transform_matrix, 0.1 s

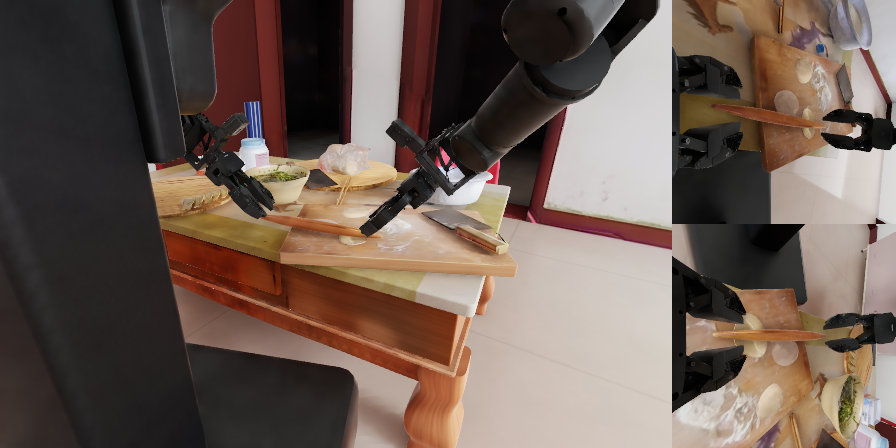R 240 -283 63, 12 70 -71, 98 -17 0, 35. L 286 -28 63, 2 -70 -72, -100 -2 -1, 35. Camera -467 -354 363, 90 18 -39, 20 -98 0
right matrix: 0.124 0.985 0.121 0.240 0.698 -0.173 0.695 -0.283 0.706 -0.002 -0.709 0.063; gripper: 0.035
left matrix: 0.007 -1.000 0.016 0.286 -0.717 -0.016 -0.697 -0.028 0.697 -0.007 -0.717 0.063; gripper: 0.035

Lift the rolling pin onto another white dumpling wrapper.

right matrix: 0.122 0.984 0.131 0.240 0.696 -0.180 0.696 -0.283 0.708 0.006 -0.706 0.059; gripper: 0.036
left matrix: 0.006 -1.000 0.016 0.286 -0.716 -0.016 -0.697 -0.029 0.698 -0.007 -0.716 0.059; gripper: 0.037
